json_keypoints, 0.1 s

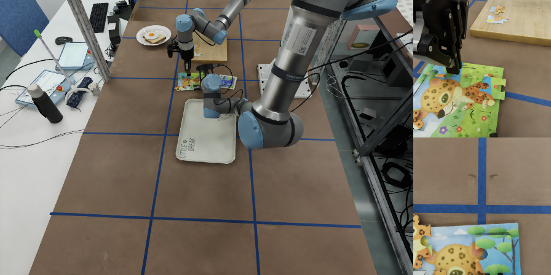R 519 -23 30, 0 0 -100, 1 -100 0, 11. L 432 76 19, 18 -67 -72, -97 -25 -1, 0. Camera 375 1115 984, 3 -59 -81, -100 -3 -1
{"right": {"points": [519.2, -23.3, 150.4, 518.9, -8.0, 30.4, 519.3, -38.6, 30.4]}, "left": {"points": [411.1, 156.6, 105.0, 422.5, 73.1, 18.9, 441.9, 78.0, 19.0]}}

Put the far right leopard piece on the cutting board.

{"right": {"points": [513.3, -53.1, 169.5, 512.9, -43.2, 49.5, 513.3, -63.2, 49.5]}, "left": {"points": [411.2, 157.9, 103.6, 422.3, 75.0, 17.0, 441.7, 80.0, 17.1]}}
